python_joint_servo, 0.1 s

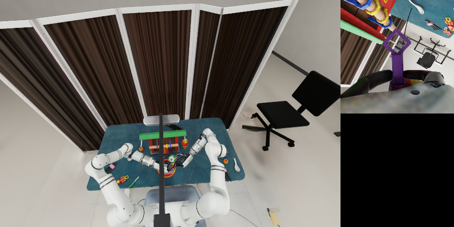R joints 80 -72 -15 -40 -151 110 -67, 324 -48 324, 47 86 -21, -81 33 -48, 15, tips 3 106 104, -9 120 135, -14 82 80, -29 82 69, -48 84 66. L joints -75 -53 -12 -89 151 74 56, 287 -28 389, 66 -70 -27, -75 -62 -23, 60, tips -2 86 123, 13 136 140, 14 82 76, 29 81 63, 47 85 58. Camera -106 -20 1255, 69 -2 -73, -7 -100 -4
right.servo_j([1.395, -1.262, -0.267, -0.698, -2.637, 1.915, -1.178])
right.gripper.move(0.015)
right.move_thumb(0.003, 0.106, 0.104)
right.move_index(-0.009, 0.120, 0.135)
right.move_middle(-0.014, 0.082, 0.080)
right.move_ring(-0.029, 0.082, 0.069)
right.move_little(-0.048, 0.084, 0.066)
left.servo_j([-1.303, -0.930, -0.218, -1.562, 2.631, 1.284, 0.979])
left.gripper.move(0.060)
left.move_thumb(-0.002, 0.086, 0.123)
left.move_index(0.013, 0.136, 0.140)
left.move_middle(0.014, 0.082, 0.076)
left.move_ring(0.029, 0.081, 0.063)
left.move_little(0.047, 0.085, 0.058)

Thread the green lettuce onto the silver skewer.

right.gripper.move(0.000)
right.move_thumb(0.002, 0.106, 0.105)
left.servo_j([-1.274, -0.819, -0.220, -1.663, 2.630, 1.305, 0.989])
left.gripper.move(0.066)
